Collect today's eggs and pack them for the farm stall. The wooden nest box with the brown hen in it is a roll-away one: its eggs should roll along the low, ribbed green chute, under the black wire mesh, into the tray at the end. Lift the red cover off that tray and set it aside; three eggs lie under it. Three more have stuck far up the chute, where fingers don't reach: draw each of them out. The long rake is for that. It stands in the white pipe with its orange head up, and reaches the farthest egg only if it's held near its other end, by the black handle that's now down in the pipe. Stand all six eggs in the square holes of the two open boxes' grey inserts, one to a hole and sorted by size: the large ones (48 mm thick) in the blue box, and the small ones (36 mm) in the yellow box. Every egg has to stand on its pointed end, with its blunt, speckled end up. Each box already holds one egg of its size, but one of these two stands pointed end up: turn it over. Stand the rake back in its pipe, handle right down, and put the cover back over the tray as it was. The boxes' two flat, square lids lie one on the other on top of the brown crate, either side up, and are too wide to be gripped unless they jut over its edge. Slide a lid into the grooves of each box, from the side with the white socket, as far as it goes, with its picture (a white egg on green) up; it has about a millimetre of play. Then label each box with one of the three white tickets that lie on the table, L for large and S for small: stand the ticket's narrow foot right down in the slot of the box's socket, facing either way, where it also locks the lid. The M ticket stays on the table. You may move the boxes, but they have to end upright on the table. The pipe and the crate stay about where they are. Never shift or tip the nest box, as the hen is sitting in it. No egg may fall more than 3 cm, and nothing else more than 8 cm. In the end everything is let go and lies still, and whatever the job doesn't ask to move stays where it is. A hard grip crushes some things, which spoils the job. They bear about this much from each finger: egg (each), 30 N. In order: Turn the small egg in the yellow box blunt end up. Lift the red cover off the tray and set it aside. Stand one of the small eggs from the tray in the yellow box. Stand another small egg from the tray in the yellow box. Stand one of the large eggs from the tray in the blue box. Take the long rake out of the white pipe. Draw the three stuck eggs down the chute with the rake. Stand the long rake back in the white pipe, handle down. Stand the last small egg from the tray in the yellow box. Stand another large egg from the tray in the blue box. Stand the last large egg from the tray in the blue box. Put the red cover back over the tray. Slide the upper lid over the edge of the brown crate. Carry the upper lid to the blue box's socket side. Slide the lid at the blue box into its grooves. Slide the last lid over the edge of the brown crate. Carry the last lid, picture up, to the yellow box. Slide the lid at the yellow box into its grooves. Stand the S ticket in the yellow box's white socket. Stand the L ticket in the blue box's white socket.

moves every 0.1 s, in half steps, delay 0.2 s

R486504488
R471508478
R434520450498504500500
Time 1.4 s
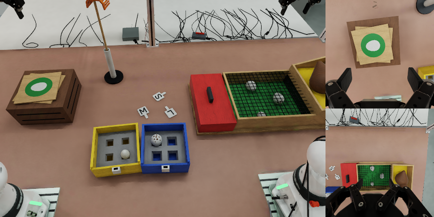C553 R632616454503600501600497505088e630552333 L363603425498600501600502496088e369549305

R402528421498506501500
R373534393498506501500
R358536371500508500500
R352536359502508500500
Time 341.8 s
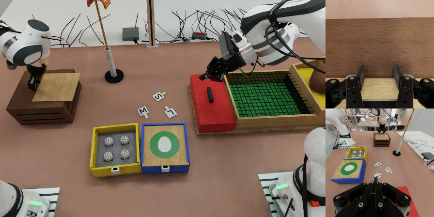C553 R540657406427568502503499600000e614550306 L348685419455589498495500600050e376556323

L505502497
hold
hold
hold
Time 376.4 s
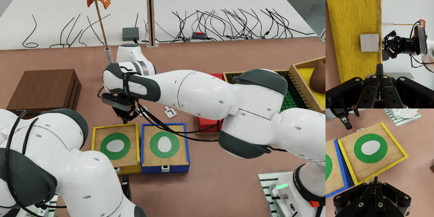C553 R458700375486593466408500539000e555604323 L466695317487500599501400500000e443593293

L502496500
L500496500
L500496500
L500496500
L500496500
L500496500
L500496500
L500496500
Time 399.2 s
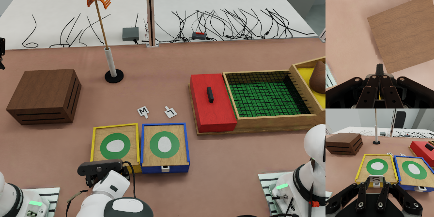C553 R455683323491565576599499512047e577619247 L357627389492600503528500596000e363551267

R499504504e497490503
R499502504
R501500504
R501498504
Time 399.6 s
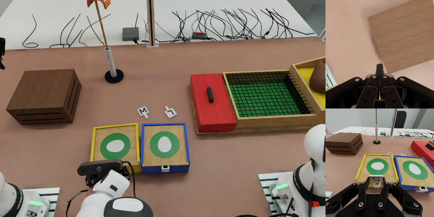C553 R455684323491565576599499513047e577620247 L357627389492600503528500596000e363551267

R501500502
R502506500
R502510499
R500516498
R501520496
R501520496
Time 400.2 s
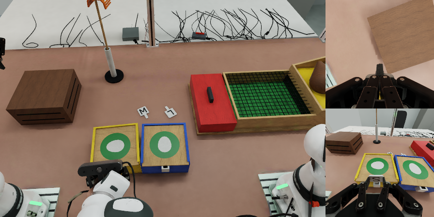C553 R455685323491565575599499513047e577620248 L357627389492600503528500596000e363551267

R501518496
R501510496
R501506496
R499502496
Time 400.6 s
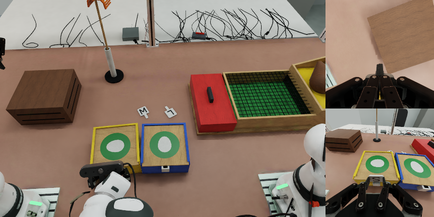C553 R455689323491566575599498513047e576620248 L357627389492600503528500596000e363551267

R499502496
R499502496
R499502496
R499502496
R499502496
hold
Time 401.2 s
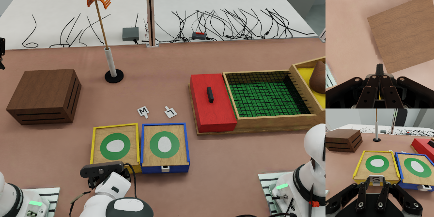C553 R455689323491566575599499513047e576620248 L357627389492600503528500596000e363551267

hold
hold
hold
R500500498500500500515
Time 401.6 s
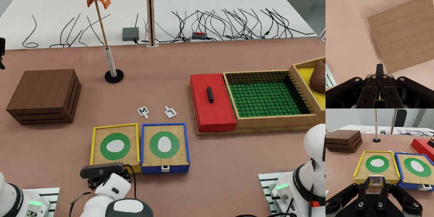C553 R455689322491565575599499512047e576620248 L357627389492600503528500596000e363551267

R500500498500500500515
R500500498500500500515
R500500498500500500509
R503498503
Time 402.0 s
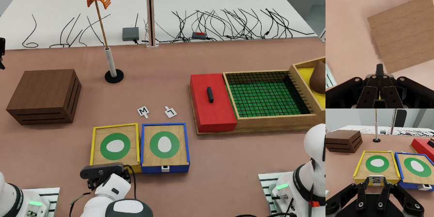C553 R455690322491565576599499513062e576621248 L357627389492600503528500596000e363551267

R505494505
R505494505
R505494505
R505494503
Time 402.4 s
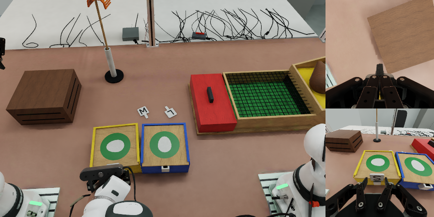C553 R455690322491564576599499513062e576621248 L357627389492600503528500596000e363551267

R505496503
R506498501
R506500500
R504502499
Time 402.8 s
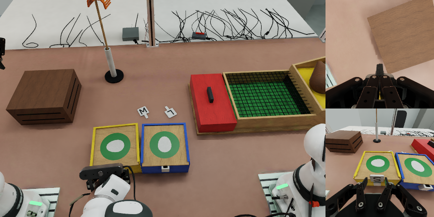C553 R454689322491564576599499512062e576621248 L357627389492600503528500596000e363551267

R504500499
R504500499
R504494491
R504488485
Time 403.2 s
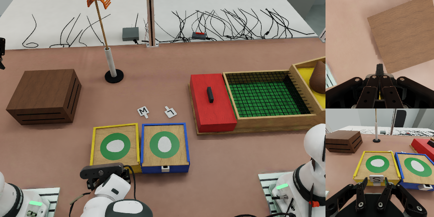C553 R455689322491565576599500512062e577621248 L357627389492600503528500596000e363551267

R506472469
R508458454
R508430446
R508410444
R511392466494498499500
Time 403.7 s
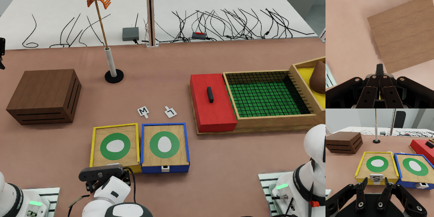C553 R456683317491564576599500512062e579619246 L357627389492600503528500596000e363551267

R514384487491496496500
R530404537481494493500
R549428576474490489500
R571464617462486486500
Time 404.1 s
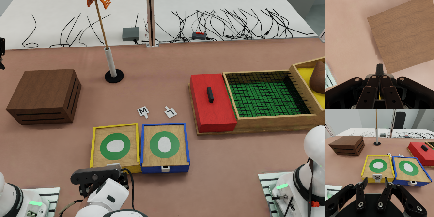C553 R457667316490568573599500513062e582610246 L357627389492600503528500596000e363551267

R584494639452482486500
R593512646446480486500
R591518645442478485500
R586520638443478488500
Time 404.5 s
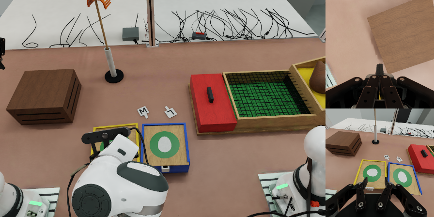C553 R470663340493581558598495520062e583593254 L357627389492600503528500596000e363551267

R578520631444476492500
R570530623453476496500
R565540616463474501500
R564554611478474505500
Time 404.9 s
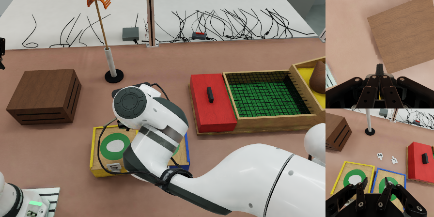C553 R484666362496592539596493528062e583579268 L357627389492600503528500596000e363551267

R562562611488474507500
R564568611496474509500
R564570613499474510500
R557572608501474511500
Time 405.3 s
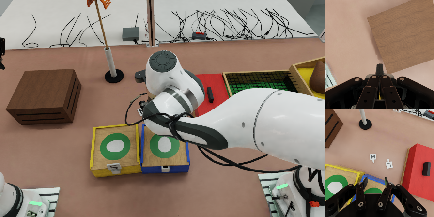C553 R501677385492595530592496540062e581570286 L357627389492600503528500596000e363551267

R550572602501476511500
R526578575499480510500
R505586553499484510500
R481588526499488510500
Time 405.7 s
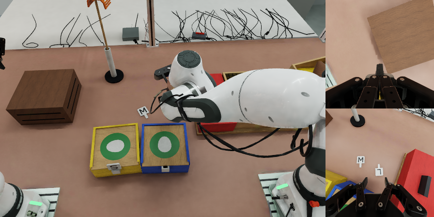C553 R513690401488595530588496547062e578569297 L357627389492600503528500596000e363551267

R467588508502492509500
R460568502502494507500e459542531
R457552506505494505500e461542517
R453526513507494504500
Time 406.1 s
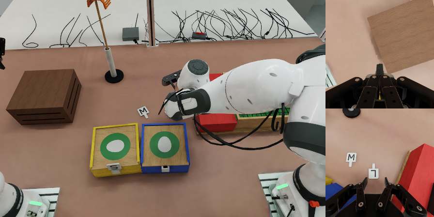C553 R517705402485595527587500550062e573572307 L357627389492600503528500596000e363551267

R450508516507494504500
R450496516505496505500
R450490516505496505500
R453488515505496505500
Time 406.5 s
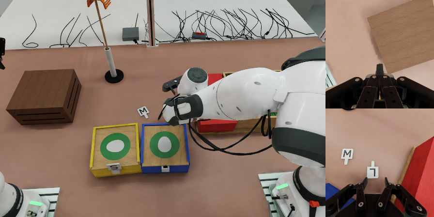C553 R517710402486595528587498550062e570575308 L357627389492600503528500596000e363551267

R455488513505496505500
R462492511503496505500
R475498508
R490502508
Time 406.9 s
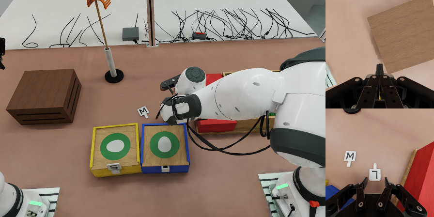C553 R512708403483594528586500551062e569576308 L357627389492600503528500596000e363551267

R499502504
hold
hold
R501498496
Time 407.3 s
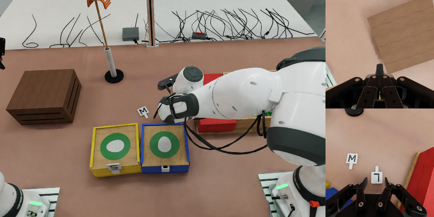C553 R511708404483594529586500552062e569576309 L357627389492600503528500596000e363551267

R501496496
R501496496
R501496496
R501496496
R501496496
R501496496
R501502496
R501508496
R501520496
R500534498
R502542500
R504546507
R503542511
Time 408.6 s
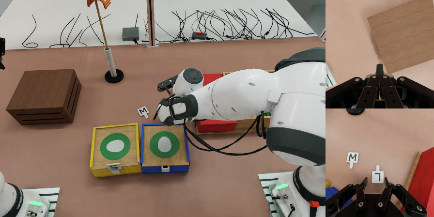C553 R510711402482594528585500552062e568577310 L357627389492600503528500596000e363551267

R499536512
R495526513
R493520511
R493514511
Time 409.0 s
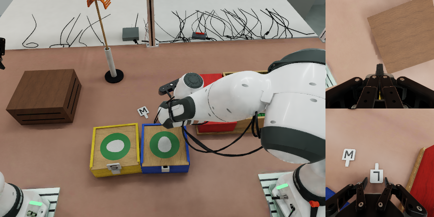C553 R512716402483594528585500552062e567579311 L357627389492600503528500596000e363551267

R493510511
R493510511
R496508509
R496508509
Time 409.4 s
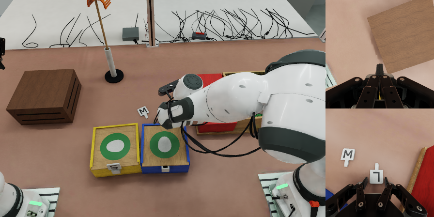C553 R511716403483594528585500552062e566580312 L357627389492600503528500596000e363551267

R499508506
R499504504500500500460
R498502500500500500460
R498498500500500500460
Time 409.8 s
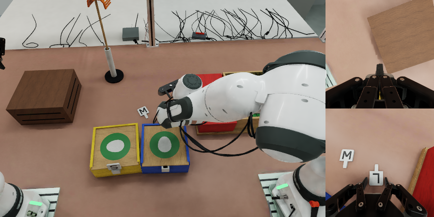C553 R511717404483594529586500552060e565581312 L357627389492600503528500596000e363551267

R503500497500500500460
R503500497500500500460
R502500499500500500460
hold
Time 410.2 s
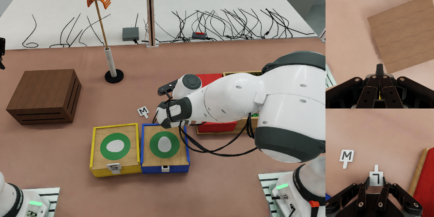C553 R510717404483594529585500552047e565581312 L357627389492600503528500596000e363551267

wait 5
R502490499
R502482499
R502460499
R503440497
R502422492
R504414483
R508426477494502499490
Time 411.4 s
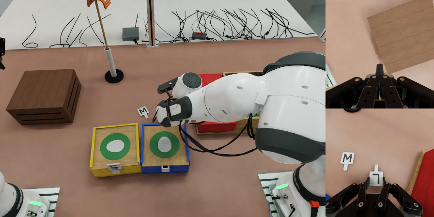C553 R510713407482593532585498552047e566580310 L357627389492600503528500596000e363551267

R513440474492502500490
R517464475492502498490
R518480478492502498490
R518488480493502496490
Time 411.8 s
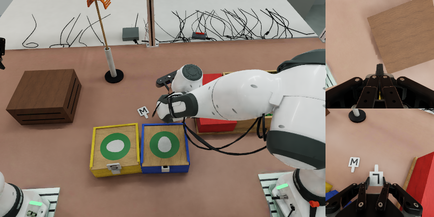C553 R509704406481593532585499553047e569576307 L357627389492600503528500596000e363551267

R515492481493502496490
R513490483492504498490
R510490484494504499490
R510488486
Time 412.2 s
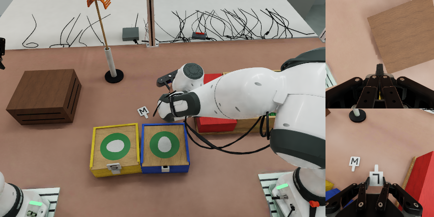C553 R509704406482593531585499553047e570575307 L357627389492600503528500596000e363551267

R505490487
R504494491
R501498496
hold
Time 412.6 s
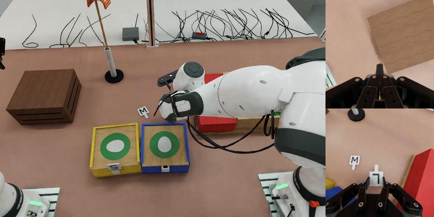C553 R511702403483594529586500552047e572573306 L357627389492600503528500596000e363551267

R499502504
R499502504
R499502504
R499502504
R499502504
R499502504
R499502504
R499502504
R499486506
R499468506
R500434500499490496490
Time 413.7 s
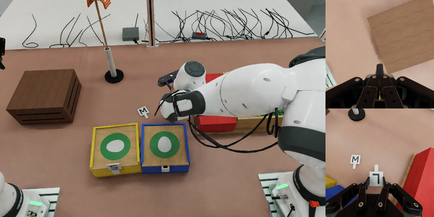C553 R511702403483594529586500552047e573572306 L357627389492600503528500596000e363551267

R501406490497480495490
R503390474492456490490
R510386459487436486490
R522396446483412479490
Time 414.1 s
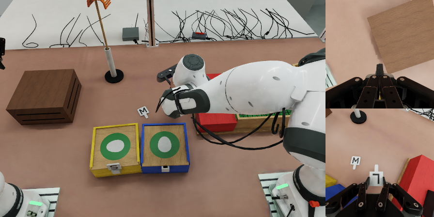C553 R512689405486595529578492562047e579567305 L357627389492600503528500596000e363551267

R530408440479398476490
R531416436478388474490
R525420436478384474490
R511426426486388467490
